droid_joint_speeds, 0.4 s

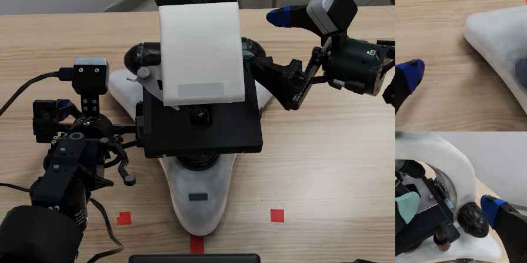R joints 51 36 -69 46 42 42 33, 428 -73 227, 49 85 -19, 86 -50 0, 70. L joints -30 -6 19 43 -16 9 10, 439 137 63, 80 -3 -60, -5 -100 -1, 99. Camera -70 9 818, 52 -1 -85, -2 -100 0

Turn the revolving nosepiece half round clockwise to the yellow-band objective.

[0.01, -0.09, 0.01, -0.04, 0.02, -0.04, -0.05, 0.30, 0.00, -0.01, 0.00, -0.01, 0.00, -0.01, -0.01, 0.00]
